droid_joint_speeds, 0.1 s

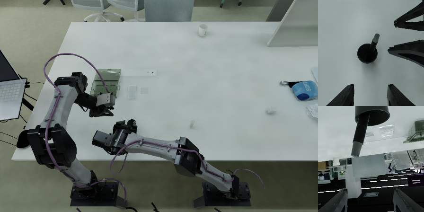R joints 74 140 129 -65 57 -100, 276 149 169, 85 -9 -52, 18 98 12, 44. L joints 5 99 90 -83 39 91, 315 231 219, 3 -64 -77, -100 -7 2, 30. Camera -106 4 940, 53 0 -85, 0 -100 0

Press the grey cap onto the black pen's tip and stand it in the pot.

done
